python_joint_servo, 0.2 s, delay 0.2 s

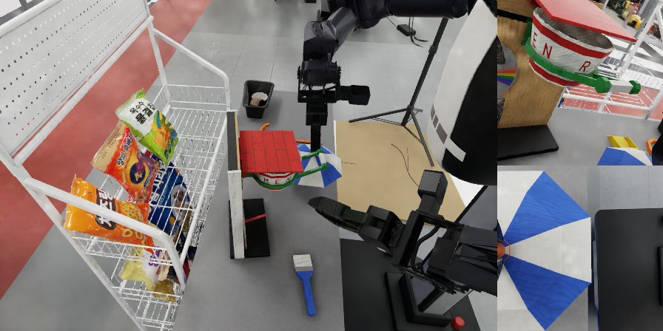R joints -70 -46 84 -110 19 -23 85, 329 -115 130, -10 0 -99, 2 100 0, 15. L joints -60 104 -103 -147 -1 7 14, 346 181 239, 72 -57 -39, -57 -16 -81, 33. Camera 433 588 763, 9 -69 -71, -99 -13 -1
right.servo_j([-1.213, -0.800, 1.473, -1.927, 0.336, -0.405, 1.490])
right.gripper.move(0.015)
left.servo_j([-1.047, 1.818, -1.805, -2.561, -0.013, 0.123, 0.242])
left.gripper.move(0.033)

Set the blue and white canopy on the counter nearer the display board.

right.servo_j([-1.174, -0.656, 1.515, -1.779, 0.413, -0.389, 1.433])
right.gripper.move(0.000)
left.servo_j([-1.021, 1.665, -1.864, -2.558, 0.080, 0.247, 0.321])
left.gripper.move(0.034)
